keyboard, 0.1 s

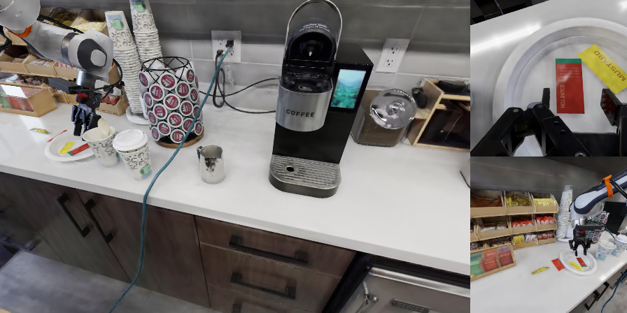R -540 431 685, -31 84 -44, -82 0 58, 58. Camera 478, 0 61 79, 100 0 0

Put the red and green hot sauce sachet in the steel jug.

> f4 x1
